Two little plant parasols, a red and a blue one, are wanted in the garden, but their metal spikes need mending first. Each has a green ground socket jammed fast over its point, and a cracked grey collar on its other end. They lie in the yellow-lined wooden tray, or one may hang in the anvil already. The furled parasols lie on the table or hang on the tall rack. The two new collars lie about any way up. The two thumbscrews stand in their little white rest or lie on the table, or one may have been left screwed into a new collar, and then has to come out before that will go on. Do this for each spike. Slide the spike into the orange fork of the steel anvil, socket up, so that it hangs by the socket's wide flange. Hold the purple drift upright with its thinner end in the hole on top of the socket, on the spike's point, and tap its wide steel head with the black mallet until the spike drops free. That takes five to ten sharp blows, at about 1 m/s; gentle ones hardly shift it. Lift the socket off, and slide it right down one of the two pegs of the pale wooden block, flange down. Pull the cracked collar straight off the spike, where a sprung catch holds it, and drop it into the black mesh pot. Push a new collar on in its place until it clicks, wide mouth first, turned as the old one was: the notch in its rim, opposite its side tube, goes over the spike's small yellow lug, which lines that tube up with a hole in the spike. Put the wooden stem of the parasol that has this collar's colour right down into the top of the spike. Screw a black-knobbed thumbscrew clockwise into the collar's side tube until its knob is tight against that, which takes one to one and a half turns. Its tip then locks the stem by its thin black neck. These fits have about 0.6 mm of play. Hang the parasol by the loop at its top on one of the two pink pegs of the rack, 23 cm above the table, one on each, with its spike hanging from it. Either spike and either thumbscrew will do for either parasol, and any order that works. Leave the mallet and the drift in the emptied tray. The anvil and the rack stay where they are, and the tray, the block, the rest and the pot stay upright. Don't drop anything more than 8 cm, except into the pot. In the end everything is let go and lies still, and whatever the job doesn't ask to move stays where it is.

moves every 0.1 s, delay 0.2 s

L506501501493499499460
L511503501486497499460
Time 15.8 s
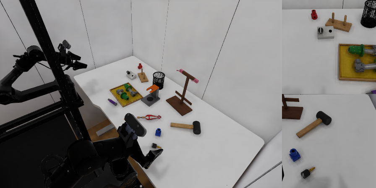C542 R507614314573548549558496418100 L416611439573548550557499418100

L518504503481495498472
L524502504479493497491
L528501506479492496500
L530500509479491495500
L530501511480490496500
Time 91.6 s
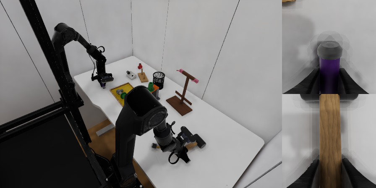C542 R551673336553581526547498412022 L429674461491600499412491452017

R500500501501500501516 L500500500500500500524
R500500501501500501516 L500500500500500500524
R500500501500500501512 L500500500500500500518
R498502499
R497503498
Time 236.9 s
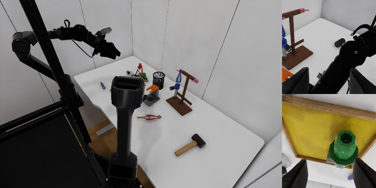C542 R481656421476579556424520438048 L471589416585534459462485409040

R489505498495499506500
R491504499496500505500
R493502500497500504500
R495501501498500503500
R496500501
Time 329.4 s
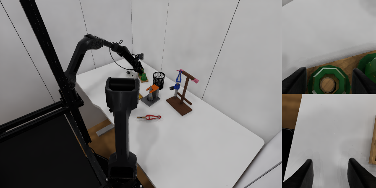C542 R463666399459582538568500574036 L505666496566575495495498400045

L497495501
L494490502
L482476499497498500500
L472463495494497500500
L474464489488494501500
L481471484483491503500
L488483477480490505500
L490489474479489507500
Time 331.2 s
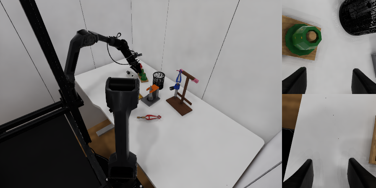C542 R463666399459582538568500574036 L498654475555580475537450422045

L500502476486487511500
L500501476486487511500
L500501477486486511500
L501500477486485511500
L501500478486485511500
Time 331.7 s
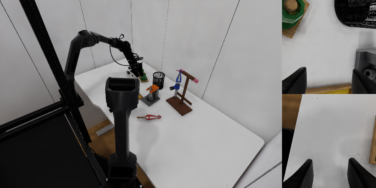C542 R463666399459582538568500574036 L499655464548582468560443444045

L501500478485485511500
L501499480486485511500
L501499481486485511500
L502498483487485511500
L502498483487485510500
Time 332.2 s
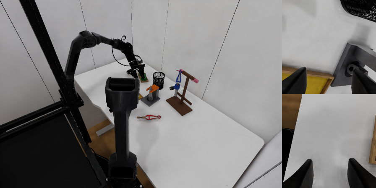C542 R463666399459582538568500574036 L500655456543582463578445470045

L503498483487485510500
L503498484487485510500
L503498484487485511500
L504498484487485511500
L504499485487485511500
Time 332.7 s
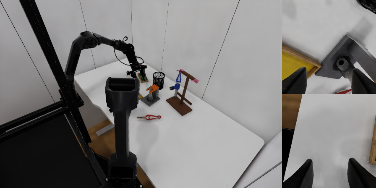C542 R463666399459582538568500574036 L501655450540582458589454497045

L505499485487484511500
L505500486487484512500
L505500486487484512500
L506501487488485512500
L506502487488485512500
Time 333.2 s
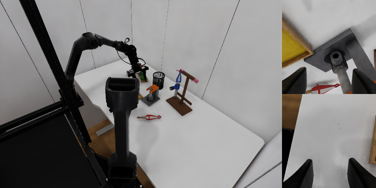C542 R463666399459582538568500574036 L503655444538580454593470524045

L504502491492490509500
L504503492493491508500
L504503493494492507500
L505503493493491507500
L504502494494493506500
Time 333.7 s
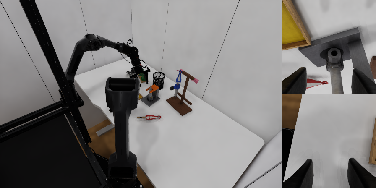C542 R463666399459582538568500574036 L505656441535580451590486542045

L504503494495493506500
L504503493495493506500
L503503494496494505500
L502501496497497503500
hold
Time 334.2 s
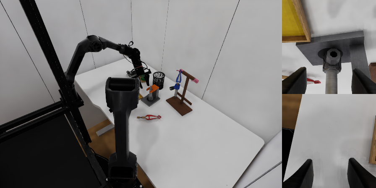C542 R463666399459582538568500574036 L507658439534580450586496552045

hold
hold
hold
hold
hold
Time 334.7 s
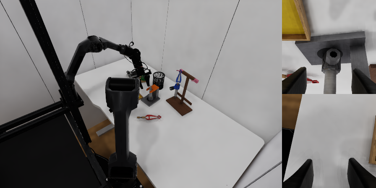C542 R463666399459582538568500574036 L507659438534579449585498553045

hold
hold
hold
L503508495501499500486
L507516490501498499486
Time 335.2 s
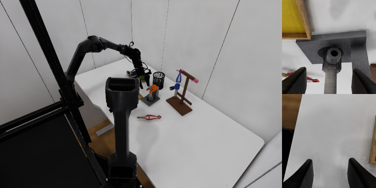C542 R463666399459582538568500574036 L507658438533579449585499553045

L510521487502497499493
L509522488502497499500
L508519491502497499500
L506516494
L504511498
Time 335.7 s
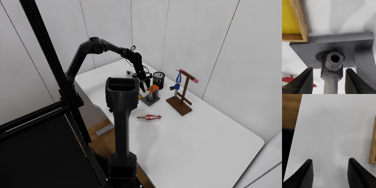C542 R463666399459582538568500574036 L510664433534579450583499555032

L503510499
L503509498
L503509498
L503509498
L503508499
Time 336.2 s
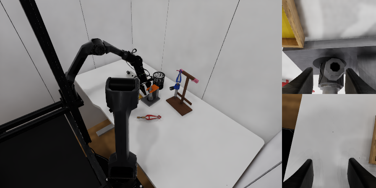C542 R463666399459582538568500574036 L511667431535579450583499556032

L503508499
L502508499
L502507500
L501504501
L501503502
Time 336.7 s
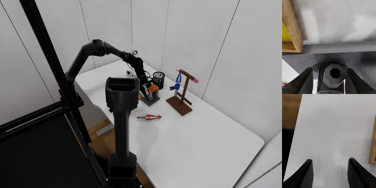C542 R463666399459582538568500574036 L512669429535579450583499556032

L501503502
L501502502
L501503502
L501502502
L500502501
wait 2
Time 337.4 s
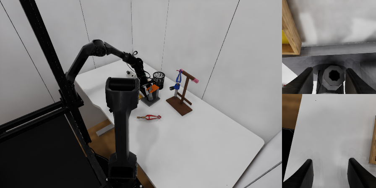C542 R463666399459582538568500574036 L512670430535579451583498556031

hold
hold
hold
L500500500500500500469
L500500500500500500469
L500500500500500500482
